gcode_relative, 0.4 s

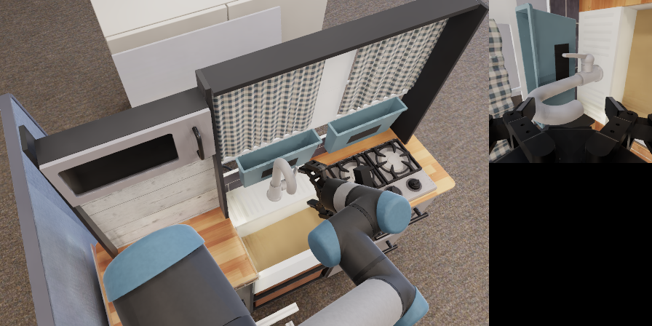R 377 -339 196, 71 15 -68, -69 -1 -72, 85. Camera 14 -7 1034, 50 -22 -84, -41 -91 -1

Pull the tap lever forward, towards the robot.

G91 G1 X51.0 Y-9.0 Z-47.7 A-0.3 B0.3 C0.0 S45.0
